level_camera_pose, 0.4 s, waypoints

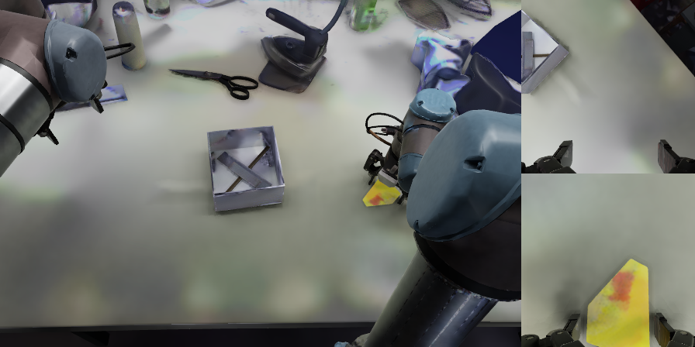R 325 852 497, 0 100 0, -76 0 65, 77. L -312 549 448, -1 100 0, -64 0 -77, 87. Camera 856, 1 84 54, 100 -2 0
R581713374500600500424500565077 L422637362499600500436500423087

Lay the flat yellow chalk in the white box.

R581712374500600500424500565078 L422637362499600500436499423087
